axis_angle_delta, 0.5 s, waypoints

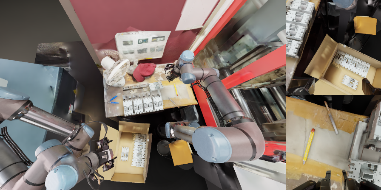R 434 -385 191, -1 0 -100, -23 97 0, 23. L -8 131 292, 6 -35 -93, -98 -18 0, 88. Camera 76 -3 974, 31 -14 -94, -17 -98 8

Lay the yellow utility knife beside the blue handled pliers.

right position: -0.5 -1.3 0.0; rotation: -0.21 -0.13 -0.97 2.1; gripper: 2.3
left position: 0.0 0.0 0.0
